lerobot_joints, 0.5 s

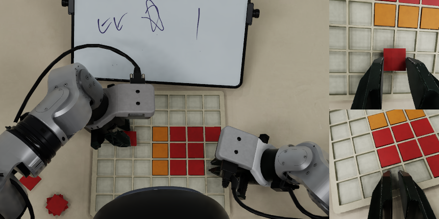R joints -25 -66 37 -13 34 24 39, 252 -101 14, 22 69 -69, 96 -30 1, 9. L joints -69 30 -55 24 -5 39 -74, 306 41 30, -11 -41 -91, -99 0 12, 24. Camera -4 7 864, 39 -3 -92, -4 -100 2
{"right_j1.pos": -25.1, "right_j2.pos": -65.5, "right_j3.pos": 37.0, "right_j4.pos": -12.8, "right_j5.pos": 33.6, "right_j6.pos": 23.9, "right_j7.pos": 39.2, "right_grip.pos": 10, "left_j1.pos": -69.0, "left_j2.pos": 30.0, "left_j3.pos": -54.8, "left_j4.pos": 24.4, "left_j5.pos": -5.4, "left_j6.pos": 39.3, "left_j7.pos": -74.2, "left_grip.pos": 30}

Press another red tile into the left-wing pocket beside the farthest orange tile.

{"right_j1.pos": -25.2, "right_j2.pos": -65.6, "right_j3.pos": 37.6, "right_j4.pos": -12.8, "right_j5.pos": 33.5, "right_j6.pos": 24.9, "right_j7.pos": 39.4, "right_grip.pos": 10, "left_j1.pos": -73.5, "left_j2.pos": 23.3, "left_j3.pos": -57.1, "left_j4.pos": 33.4, "left_j5.pos": -4.8, "left_j6.pos": 38.3, "left_j7.pos": -74.2, "left_grip.pos": 16}
